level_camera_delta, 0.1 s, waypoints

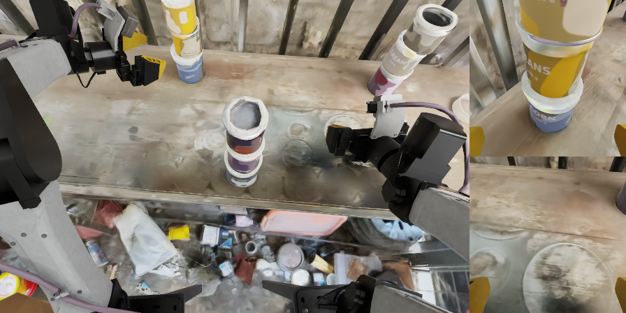R 277 491 293, -10 53 84, 99 2 11, 93. L -186 452 469, 77 36 52, 57 -4 -82, 93. Camera 571, 2 91 41, 100 -2 0

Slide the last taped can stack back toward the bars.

R491503478496514496501 L498494502501500500501
